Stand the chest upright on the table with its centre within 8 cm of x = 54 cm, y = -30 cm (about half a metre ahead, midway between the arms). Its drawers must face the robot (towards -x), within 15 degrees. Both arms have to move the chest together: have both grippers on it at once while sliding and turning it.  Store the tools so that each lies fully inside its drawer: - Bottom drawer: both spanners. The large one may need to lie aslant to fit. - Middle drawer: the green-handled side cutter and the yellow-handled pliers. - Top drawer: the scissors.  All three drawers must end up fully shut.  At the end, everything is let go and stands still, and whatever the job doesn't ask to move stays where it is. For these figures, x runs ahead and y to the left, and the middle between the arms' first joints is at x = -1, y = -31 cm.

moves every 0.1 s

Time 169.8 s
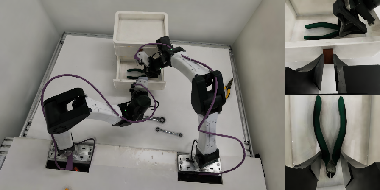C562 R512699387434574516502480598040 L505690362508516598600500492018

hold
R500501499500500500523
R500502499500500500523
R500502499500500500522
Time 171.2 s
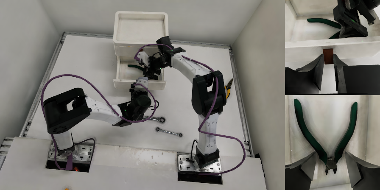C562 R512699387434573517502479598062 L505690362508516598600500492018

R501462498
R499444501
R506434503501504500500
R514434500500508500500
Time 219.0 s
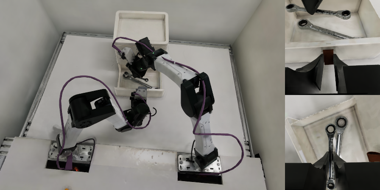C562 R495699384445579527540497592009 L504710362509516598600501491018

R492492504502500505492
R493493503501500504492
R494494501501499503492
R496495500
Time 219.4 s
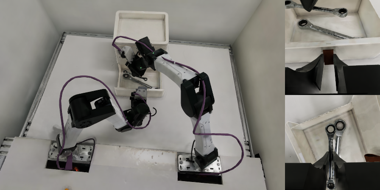C562 R494698385443577528540497591009 L504710362509516598600501491018

R497496499
R498497500
R499497500
R499497501
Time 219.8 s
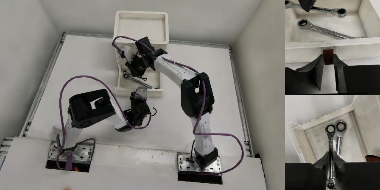C562 R493697385442577527540497592009 L504710362509516598600501491018

R500497501
R500497501
R500497501
R500497501
R500498501
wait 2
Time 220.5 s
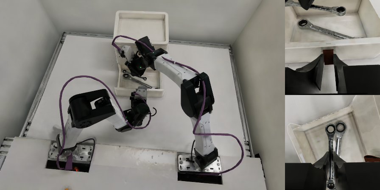C562 R493697385442576528540497592009 L504710362509516598600501491018

hold
R502514498
R503529497500501499492
R503543496
R504552494
R503543498
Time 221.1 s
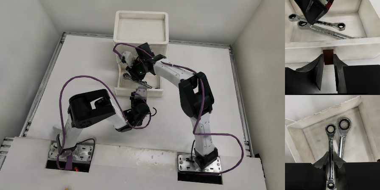C562 R494706383442577527539497592009 L504710362509516598600501491018

R501536501
R502528502
R502524501
R503521500
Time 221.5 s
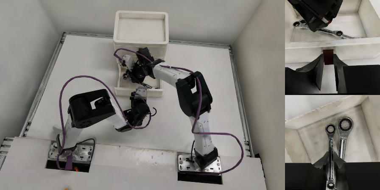C562 R493712384441576528539496592009 L504710362509516598600501491018

R504520499
R505519497498502498492
R505517496497502498492
R506517496497502497492
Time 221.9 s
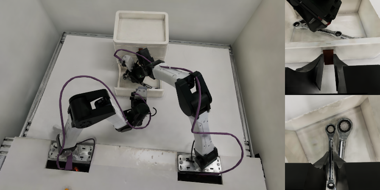C562 R493712385441575529539495592009 L504710362509516598600501491018

R506516496497502497492
R506516496497502497492
R506514496498502498492
R505510497
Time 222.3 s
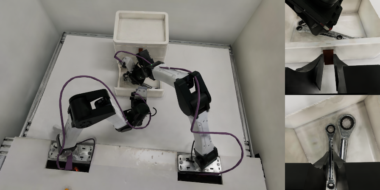C562 R494716383442577528540497592009 L504710362509516598600501491018

R503505499
R500499502500501500516
R499497503501500500516
R499497502500500500515
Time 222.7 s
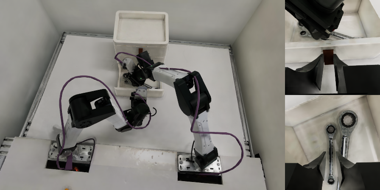C562 R494717383443577528541497591023 L504710362509516598600501491018

R499497502
R499497502
R499497502
R499498501
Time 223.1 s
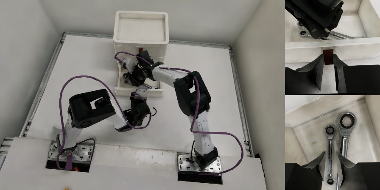C562 R494717384443577528541497591024 L504710362509516598600501491018

R500488500
R501480498
R502465498
R503454497
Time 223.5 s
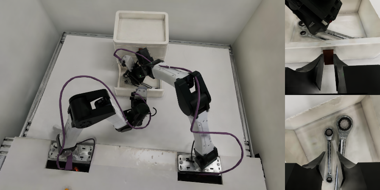C562 R493712385443577528541497591024 L504710362509516598600501491018

R513446495500502500500
R522441494501503501500
R540443491502507502500
R553445493503510503500
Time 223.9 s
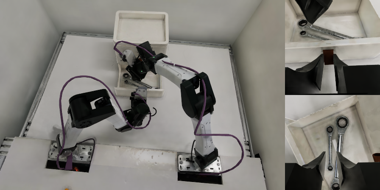C562 R495703384443577528541497591024 L504710362509516598600501491018

R571457491503514504500
R579469490502516504500
R580477488502516504540
R576476491504515506540
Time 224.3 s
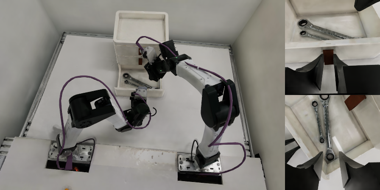C562 R522694380449577539558497582048 L504710362509516598600501491018

R572474492506515507528 L500499518
R571473492506514507500 L500499535
R570473491507513507500 L501499551
R568474491507512506500 L500498560
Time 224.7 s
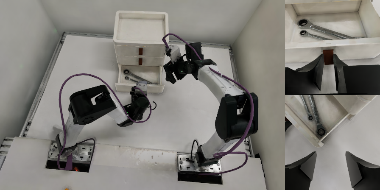C562 R546688378454573551573497569063 L505710371508517598600501492018

R561479489506510505500 L501499559
R553482488506508504500 L501499557
R537487488504504503500 L501499555
R525491487503501503500 L500499553
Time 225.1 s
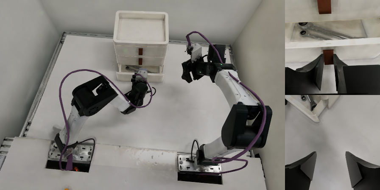C562 R564683377460569560581496558063 L505710389508517598600501492018

R511494488502499503500 L500499546
R503497487501498502500 L500499541
R499498487500497502500 L500500533
R498497489501497501500 L500500527501501500490
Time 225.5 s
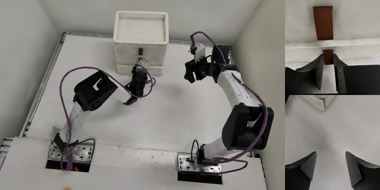C562 R566683377460569561582497557063 L506710401508517598600501492018

R498497489501497501500 L500500520
R498497489501497501500 L499500515
R499496491 L499500510
R499497494 L499500508
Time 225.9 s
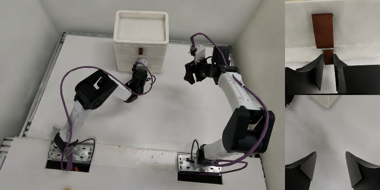C562 R565682375458568561581497559063 L506710403508517598600501492018

R500500497 L499500508501501499524
R501503499 L499500507501501499524
R501503499 L499500507501501499522
R501502500 L499501505
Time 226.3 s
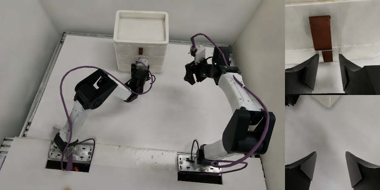C562 R565681374457567560580497560063 L506710404510517598599502490041

L497501505
L497501505
L497500504
L497499504
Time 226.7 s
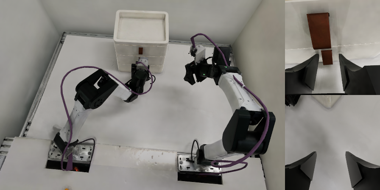C562 R565681374457567560580497560063 L507710404510517598599502490041

L497498503
L497497487
L498495470
L499486455500500499500
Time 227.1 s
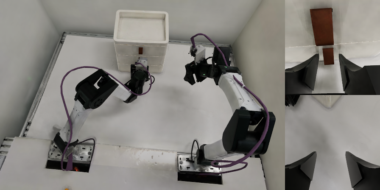C562 R565681374457567560580497560063 L505713403509518598599502490041

L499474445499501499500
L508450447500504497500
L509437453500504496500
L504448464499503498500
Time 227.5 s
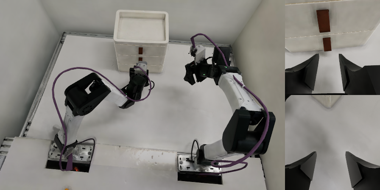C562 R565681374457567560580497560063 L506699391514516598599499486041

L499468469497502501500
L496494475495501504500
L496509477494501506500
L497511480495500505500
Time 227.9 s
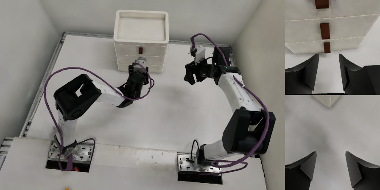C562 R565681374457567560580497560063 L505693388515517597599498485041

L499506481496500504500
L500503482497500503500
L500503483497500502500
L500500485
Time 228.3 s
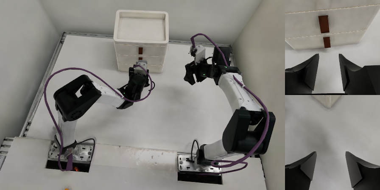C562 R565681374457567560580497560063 L506695386515520597599500484041

L499497492
L498496498
L498498500
hold
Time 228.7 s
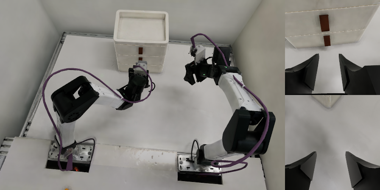C562 R565681374457567560580497560063 L505694384515520597599500485041

hold
hold
hold
hold
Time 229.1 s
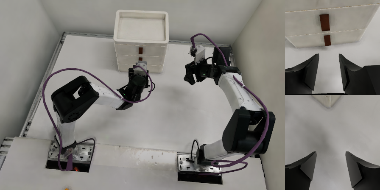C562 R565682374457568560580497560063 L505694384515520597599500485041

hold
hold
hold
hold
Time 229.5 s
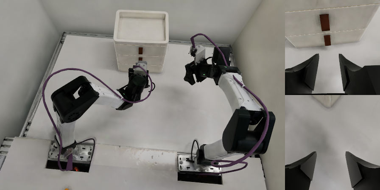C562 R565682374457568560580497560063 L505694384515520597599500485041

hold
hold
hold
hold
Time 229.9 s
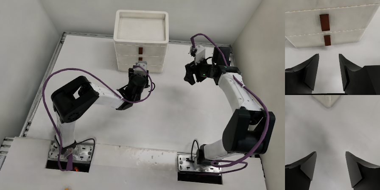C562 R565682374458568560580497560063 L505694384515520597599500485041

done
